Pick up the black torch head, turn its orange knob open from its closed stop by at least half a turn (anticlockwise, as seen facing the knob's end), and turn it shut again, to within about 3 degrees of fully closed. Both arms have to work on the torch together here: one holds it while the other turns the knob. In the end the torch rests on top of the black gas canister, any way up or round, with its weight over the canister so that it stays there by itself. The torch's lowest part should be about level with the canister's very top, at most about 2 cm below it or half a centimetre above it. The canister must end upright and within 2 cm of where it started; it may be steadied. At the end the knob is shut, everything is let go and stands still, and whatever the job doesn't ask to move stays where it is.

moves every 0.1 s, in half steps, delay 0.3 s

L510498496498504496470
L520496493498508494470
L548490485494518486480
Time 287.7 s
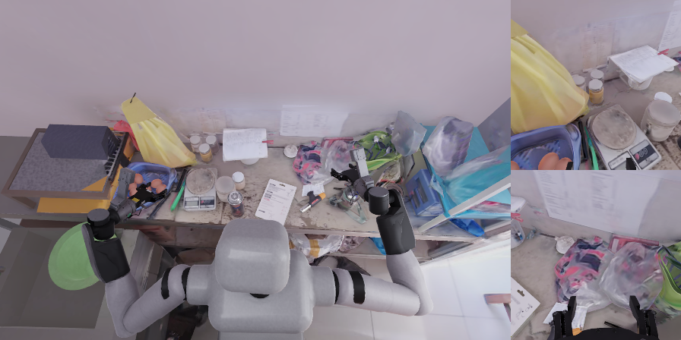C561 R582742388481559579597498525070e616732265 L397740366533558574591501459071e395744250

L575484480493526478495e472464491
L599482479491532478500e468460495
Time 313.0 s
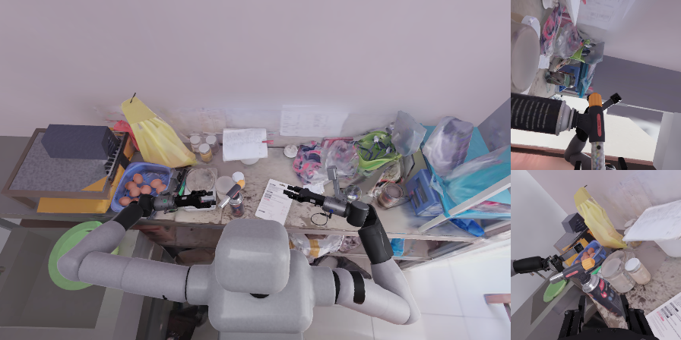C561 R524734360410515540540565565044e609741259 L454739353600493507492403521050e373695285

hold
hold
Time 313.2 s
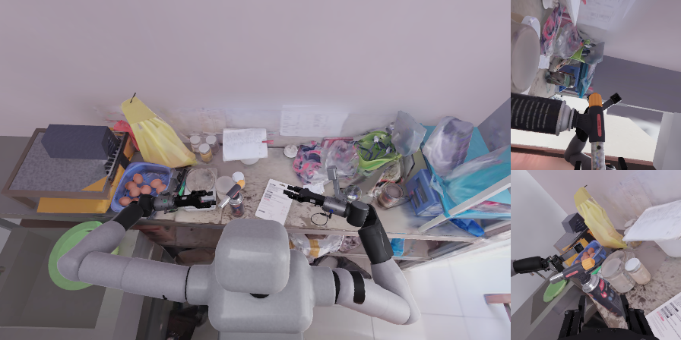C561 R524734360410515540540565565044e609741259 L454739353600493507492403521050e373695285

hold
hold
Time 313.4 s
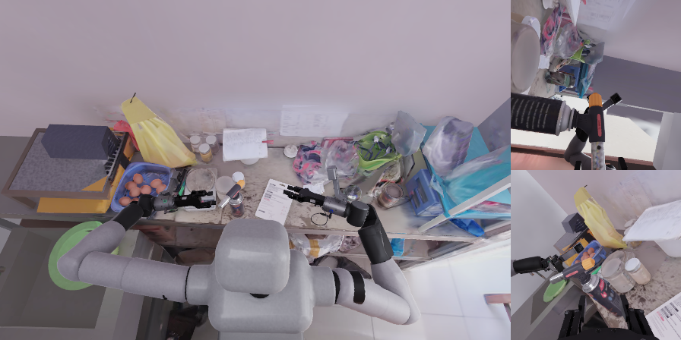C561 R524734360410515540540565565044e609741259 L454739353600493507492403521050e373695285

hold
hold
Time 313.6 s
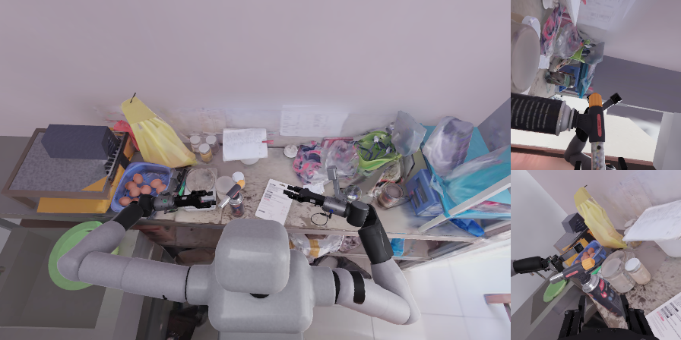C561 R524734360410515540540565565044e609741259 L454739353600493507492403521050e373695285

done
